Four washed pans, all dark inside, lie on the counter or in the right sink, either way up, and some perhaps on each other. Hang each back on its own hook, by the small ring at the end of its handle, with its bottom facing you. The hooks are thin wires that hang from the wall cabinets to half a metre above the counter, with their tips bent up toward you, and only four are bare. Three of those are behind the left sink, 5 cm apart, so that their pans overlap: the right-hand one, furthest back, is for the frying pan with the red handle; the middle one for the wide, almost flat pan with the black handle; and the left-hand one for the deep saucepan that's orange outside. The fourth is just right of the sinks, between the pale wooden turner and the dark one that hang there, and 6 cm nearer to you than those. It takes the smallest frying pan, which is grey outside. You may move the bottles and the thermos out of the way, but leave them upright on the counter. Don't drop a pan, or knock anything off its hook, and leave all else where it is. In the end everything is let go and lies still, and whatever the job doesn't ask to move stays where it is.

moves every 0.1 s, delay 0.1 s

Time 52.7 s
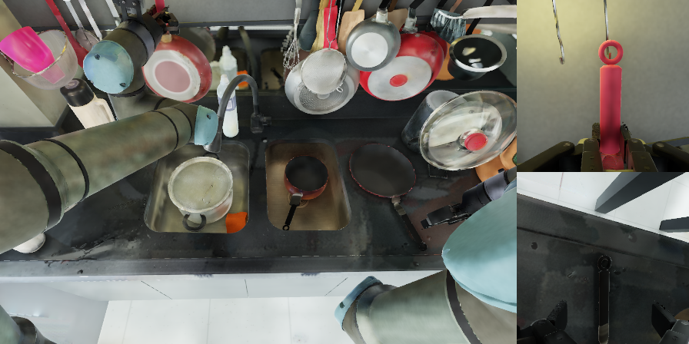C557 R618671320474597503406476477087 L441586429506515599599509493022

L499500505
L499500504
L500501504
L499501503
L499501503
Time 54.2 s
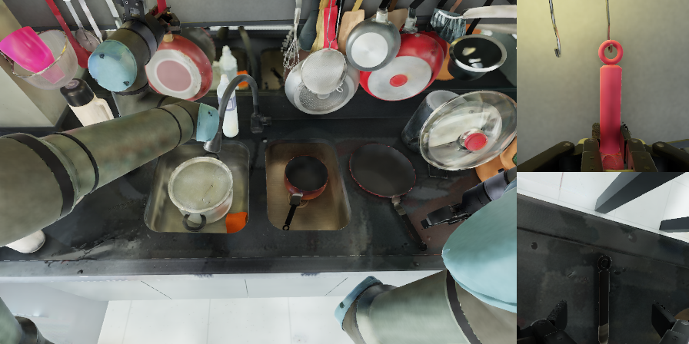C557 R618671320474597503406476477087 L441588432506515599599509493022

L499502499
L500502500
hold
hold
hold
L500501500500500500521
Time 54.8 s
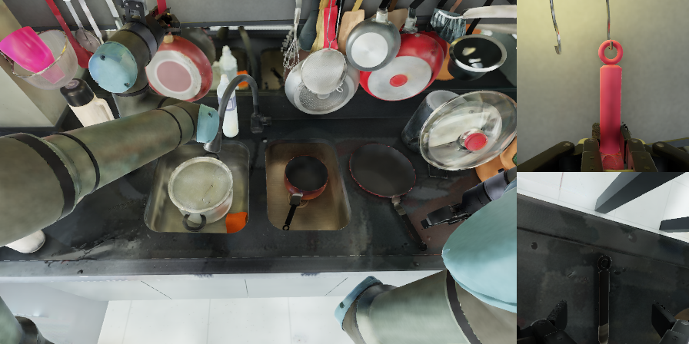C557 R618671320474597503406476477087 L441589432506515599599509493022

L500500500500500500521
L500500500500500500521
L500500500500500500511
hold
hold
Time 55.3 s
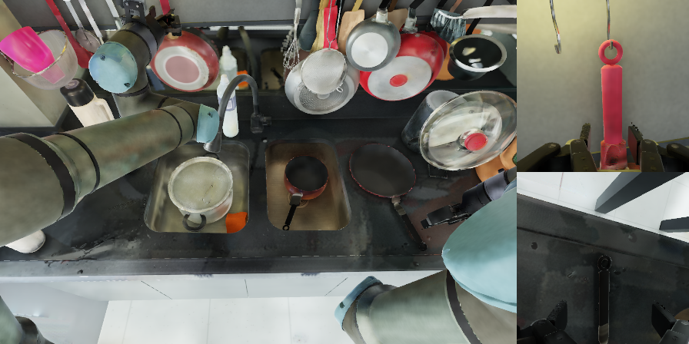C557 R618671320474597503406476477087 L441589432506515599599509493043

hold
hold
hold
hold
hold
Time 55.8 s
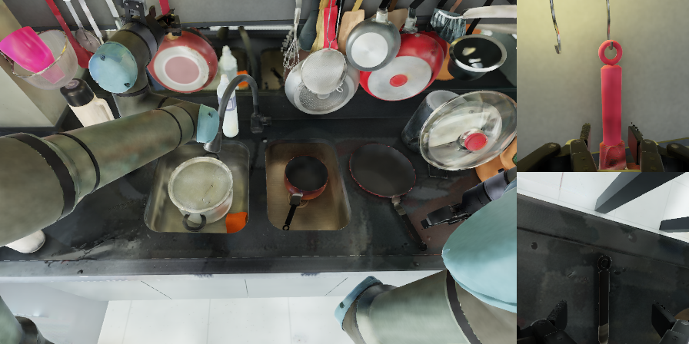C557 R618671320474597503406476477087 L441589432506515599599509493043

hold
hold
hold
hold
hold
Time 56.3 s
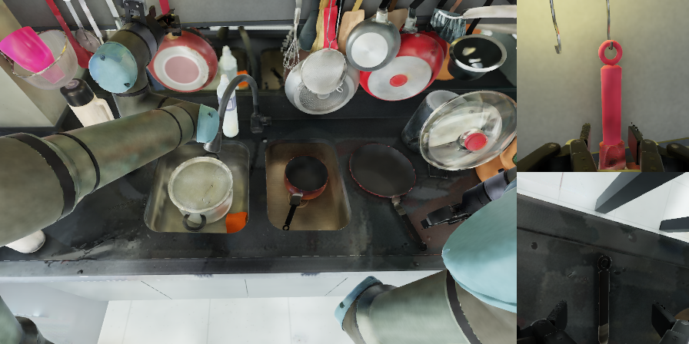C557 R618671320474597503406476477087 L441589432506515599599509493043

L501495486
L503486456
L503479429
L501482433
L499491464
